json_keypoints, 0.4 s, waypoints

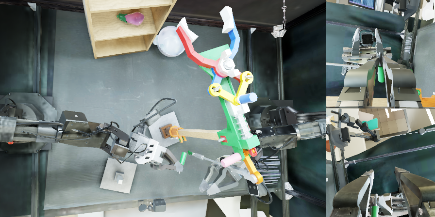R -179 -55 321, -59 80 9, 16 0 99, 32. L -124 13 293, -38 -92 -8, -13 14 -98, 5. Camera -4 200 850, 6 -26 -96, -1 -97 26
{"right": {"points": [-108.0, -150.5, 309.4, -183.3, -54.6, 294.8, -175.2, -54.6, 346.4]}, "left": {"points": [-78.0, 123.5, 303.3, -125.3, 14.8, 281.1, -122.1, 11.3, 305.3]}}

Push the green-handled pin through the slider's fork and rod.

{"right": {"points": [-108.0, -150.6, 309.6, -183.4, -54.7, 294.7, -175.0, -54.7, 347.1]}, "left": {"points": [-150.3, 104.4, 319.2, -221.0, 6.9, 318.3, -217.8, 6.5, 338.0]}}
